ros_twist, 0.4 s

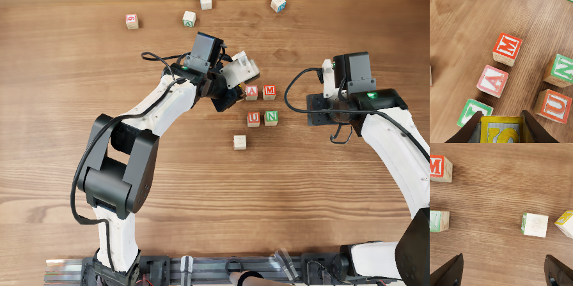R 355 -210 122, 39 3 -92, 8 -100 0, 61. L 423 -20 82, 23 -61 -75, -92 -38 3, 29. Camera 21 46 902, 31 0 -95, -2 -100 0

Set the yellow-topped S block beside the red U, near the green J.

right_twist: {linear: {x: 0.000, y: 0.000, z: 0.000}, angular: {x: 0.00, y: 0.00, z: 0.00}}
right_gripper: {position: 0.062}
left_twist: {linear: {x: -0.082, y: 0.011, z: -0.058}, angular: {x: 0.00, y: 0.01, z: -0.43}}
left_gripper: {position: 0.019}
